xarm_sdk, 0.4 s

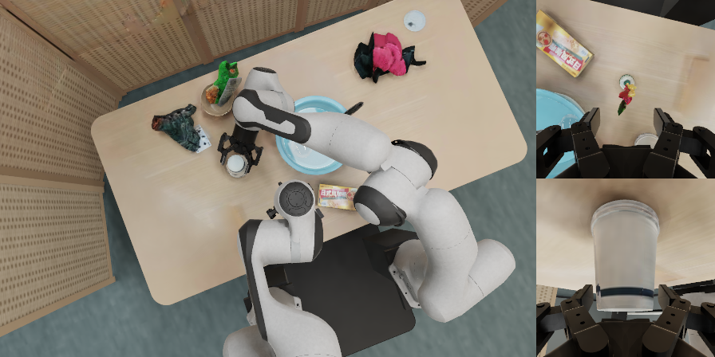R 487 219 84, -63 53 -57, -64 -77 0, 72. L 323 100 228, 0 0 -100, -27 96 0, 60. Camera 325 154 1329, 7 -2 -100, -32 -95 -1
right.set_servo_cartesian([486.9, 219.1, 84.1, -179.6, 55.5, -39.2])
right.set_gripper_position(723)
left.set_servo_cartesian([323.0, 99.7, 228.3, 179.9, 0.0, -164.2])
left.set_gripper_position(601)

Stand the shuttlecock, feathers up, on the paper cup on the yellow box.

right.set_servo_cartesian([488.0, 217.8, 80.8, -180.4, 54.9, -39.3])
right.set_gripper_position(633)
left.set_servo_cartesian([322.9, 99.7, 228.1, 179.9, 0.0, -164.2])
left.set_gripper_position(600)
